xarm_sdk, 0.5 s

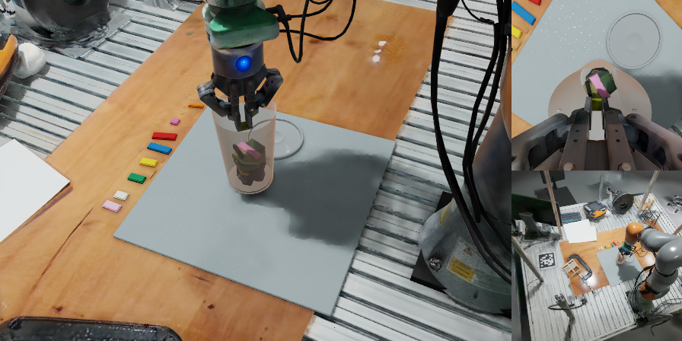R 413 17 144, 1 0 -100, -73 -68 -1, 14. Camera 67 565 739, 35 -57 -74, -89 -46 -6
arm.set_servo_cartesian([413.0, 16.8, 144.0, -179.4, -0.5, -46.8])
arm.set_gripper_position(139)

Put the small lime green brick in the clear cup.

arm.set_servo_cartesian([409.1, 17.2, 126.9, -179.9, 0.1, -46.8])
arm.set_gripper_position(284)
